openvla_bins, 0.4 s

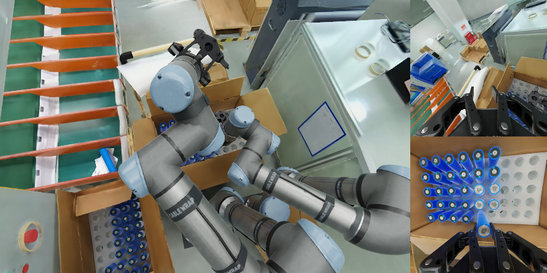R 53 49 925, -24 38 89, 92 -20 33, 36. L -34 -238 603, 8 -51 85, 70 64 31, 50. Camera 1083, 11 -35 -93

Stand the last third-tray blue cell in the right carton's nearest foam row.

124 129 129 130 134 126 1 128 128 128 128 128 128 146
